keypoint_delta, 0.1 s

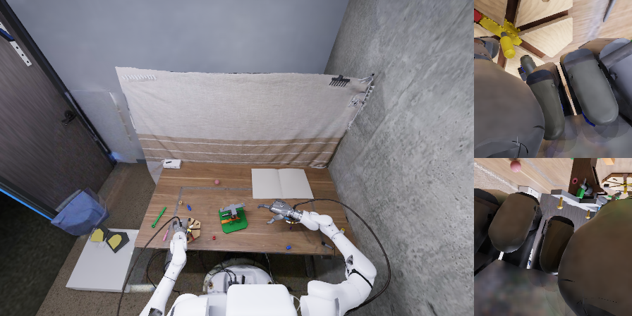R 186 1120 538, -72 69 -7, 47 41 -78, 93, tips -25 -114 238, -28 -220 238, 4 -138 136, 28 -137 128, 36 -151 114. L -310 1267 509, -1 100 2, -57 -2 82, 27, tips -54 150 220, -52 185 222, -24 140 124, -1 144 121, 16 150 113. Camera 1317, 1 74 67, 100 -1 0

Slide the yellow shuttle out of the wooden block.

R500500500498498504502502497t500499500i500500500m500500500r500500500 L501506500498499503502499495
